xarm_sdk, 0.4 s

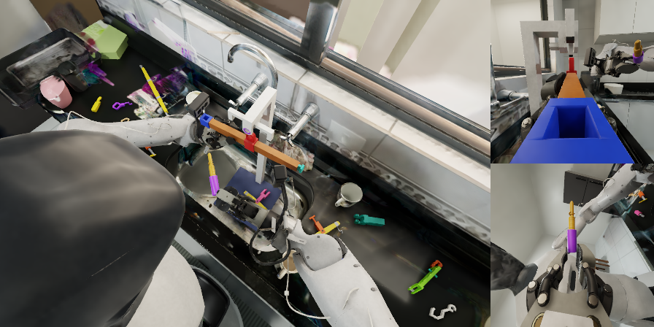R 286 5 342, -12 99 8, 17 11 -98, 17. L 451 101 290, 7 -82 56, -100 -8 0, 19. Camera 149 -174 931, 35 28 -89, 62 -78 0
right.set_servo_cartesian([286.4, 5.0, 342.5, -85.1, -10.7, 6.2])
right.set_gripper_position(117)
left.set_servo_cartesian([451.2, 101.5, 289.9, 0.0, -55.8, 94.8])
left.set_gripper_position(137)

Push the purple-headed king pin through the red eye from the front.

right.set_servo_cartesian([294.1, 16.3, 348.7, -72.3, -1.5, -3.3])
right.set_gripper_position(0)
left.set_servo_cartesian([451.3, 101.6, 290.2, -0.1, -55.9, 94.9])
left.set_gripper_position(54)
